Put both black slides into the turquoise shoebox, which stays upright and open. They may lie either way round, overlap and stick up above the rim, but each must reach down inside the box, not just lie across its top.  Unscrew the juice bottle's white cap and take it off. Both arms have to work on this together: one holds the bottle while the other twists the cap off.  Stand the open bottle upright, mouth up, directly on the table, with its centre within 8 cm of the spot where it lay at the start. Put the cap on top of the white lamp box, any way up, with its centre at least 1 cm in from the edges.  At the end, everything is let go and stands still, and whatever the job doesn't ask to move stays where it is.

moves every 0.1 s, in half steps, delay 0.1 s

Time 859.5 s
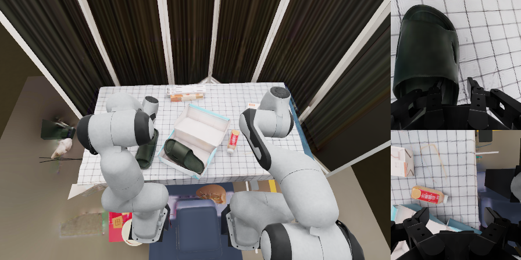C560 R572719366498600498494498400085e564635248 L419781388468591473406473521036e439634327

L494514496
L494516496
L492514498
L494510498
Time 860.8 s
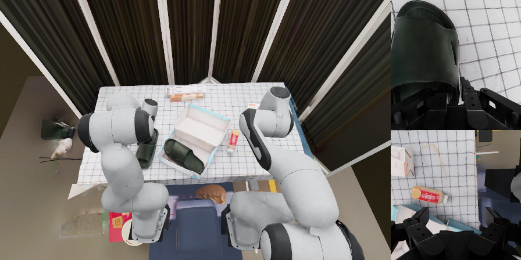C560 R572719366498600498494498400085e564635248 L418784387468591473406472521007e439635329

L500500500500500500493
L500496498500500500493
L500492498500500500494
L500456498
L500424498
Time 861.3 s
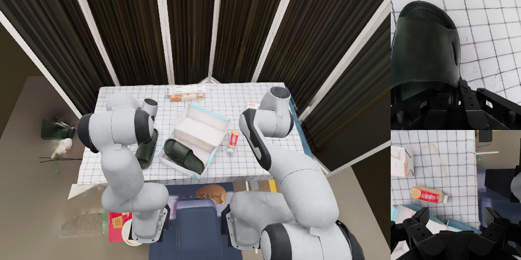C560 R572719366498600498494498400085e564635248 L417782387467591474406472521006e439633325

L502394498
L504392496
L504392496
L502388498
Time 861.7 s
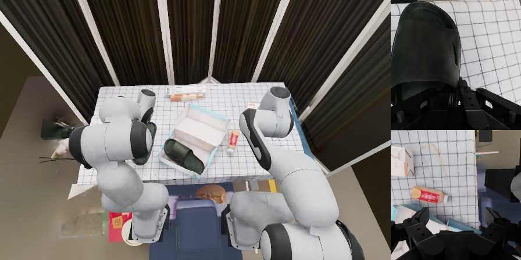C560 R572719366498600498494498400085e564635248 L417760387467591474406472521006e440629311

L502430498
L504478496
L504514496
L504506500
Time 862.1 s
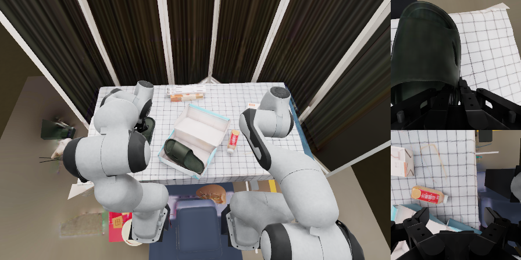C560 R572719366498600498494498400085e564635248 L418753387467591473406473521006e441627304

L500492502
L500490500
L500494498
L500494498
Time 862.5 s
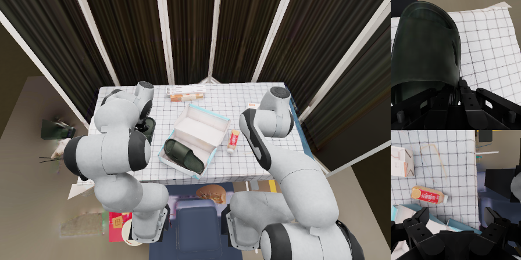C560 R572719366498600498494498400085e564635248 L417752387467591474406472521006e441627305

L500494498
L500494498
L502496500
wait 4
L526492494502486508494
L553486489503470516494
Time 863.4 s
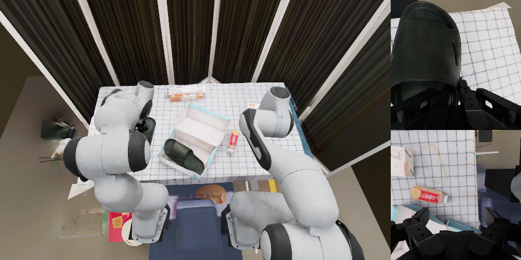C560 R572719366498600498494498400085e564635248 L419751387467590473406471516006e441627304

L571480486503466520494
L567480488503468520494
L557484487503466518494
L561486488503466518494
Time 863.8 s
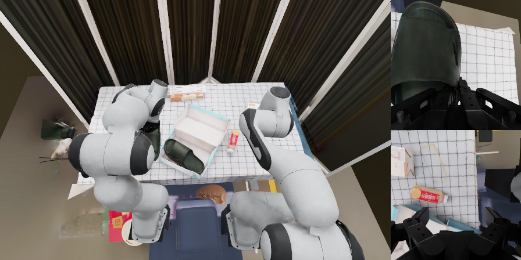C560 R572719366498600498494498400085e564635248 L433747384462586466410457492006e444627305

L563484488503466520494
L561482488503466520494
L561484488503466520494
L563484488503466518494
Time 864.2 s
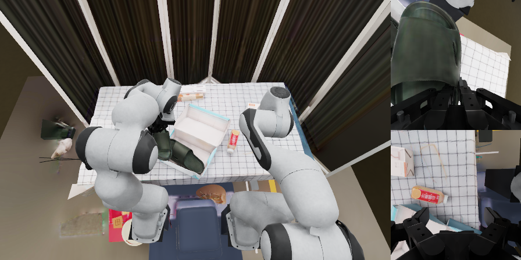C560 R572719366498600498494498400085e564635248 L447743380460581457424444467006e447628309

L563484488503468520494
L563484490503468520494
L563484488503466520494
L563484488503466518494
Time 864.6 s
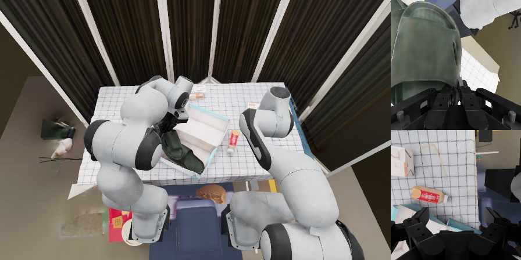C560 R572719366498600498494498400085e564635248 L459740378460577450440436451006e449629314

L563484488503466518494
L563484490503466520494
L563484490503466520494
L563484490503466520494
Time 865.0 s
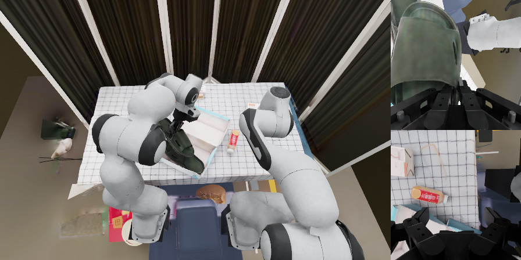C560 R572719366498600498494498400085e564635248 L474737374463572441467431436006e452632319

L563482488503466518494
L563484488503466518494
L565504488503468518494
L565522488503470518494
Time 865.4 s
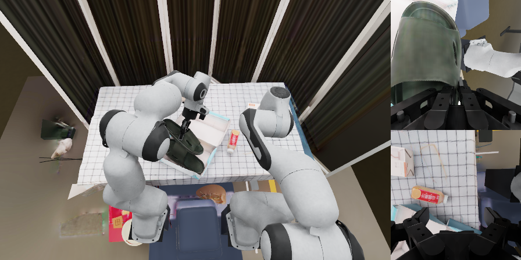C560 R572719366498600498494498400085e564635248 L486734372468569435490430430006e455634323

L541524492501482512494
L518538501500494504494
L504548504
L506560500
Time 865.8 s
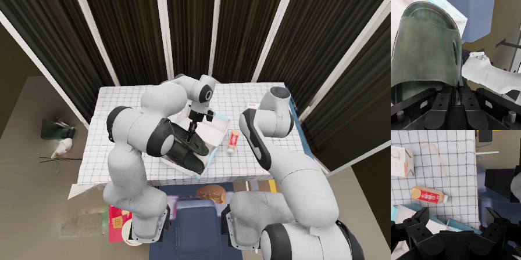C560 R572719366498600498494498400085e564635248 L492741371470568433499429429006e457636328

L506548498
L504528502
L500522502
L500526500
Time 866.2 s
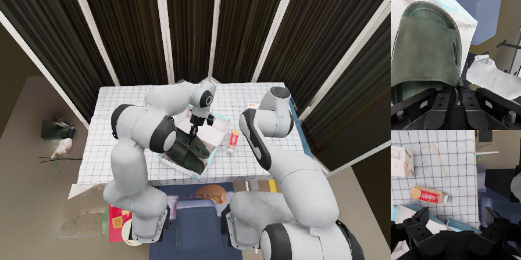C560 R572719366498600498494498400085e564635248 L493749370470568433499429429006e458639332

L500526500
L500518502
L500514502
L500516502
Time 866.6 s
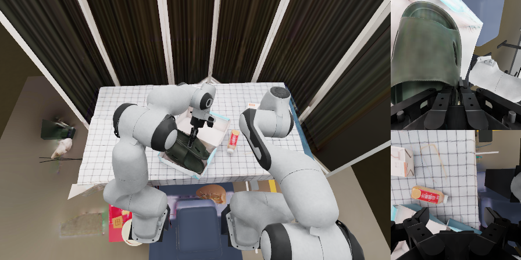C560 R572719366498600498494498400085e564635248 L494753370470567432499429430006e459640334

L500518502
L498516502
L498508502
L496502502
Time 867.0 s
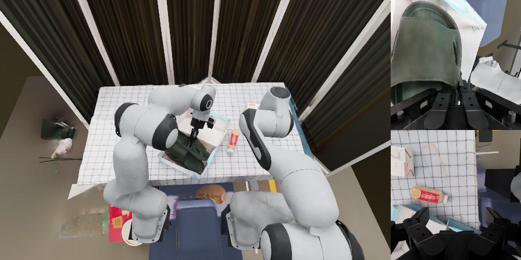C560 R572719366498600498494498400085e564635248 L494755370470567432499429430006e459640335

hold
hold
hold
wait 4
L502500502502498500530
